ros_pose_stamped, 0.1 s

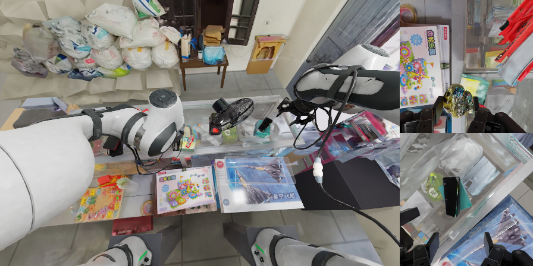R 518 -427 222, 9 9 -99, -69 -72 -13, 68. L 454 94 168, 14 5 -99, 99 4 15, 47. Camera 152 -1 767, 50 -2 -87, -5 -100 0
right_pose: {position: {x: 0.5180, y: -0.4271, z: 0.2224}, orientation: {x: -0.926, y: 0.372, z: -0.026, w: 0.061}}
right_gripper: {position: 0.0677}
left_pose: {position: {x: 0.4543, y: 0.0938, z: 0.1675}, orientation: {x: 0.691, y: 0.719, z: 0.068, w: 0.035}}
left_gripper: {position: 0.0474}

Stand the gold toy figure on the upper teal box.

right_gripper: {position: 0.0682}
left_pose: {position: {x: 0.5013, y: 0.0848, z: 0.1454}, orientation: {x: 0.691, y: 0.720, z: 0.049, w: 0.033}}
left_gripper: {position: 0.0078}
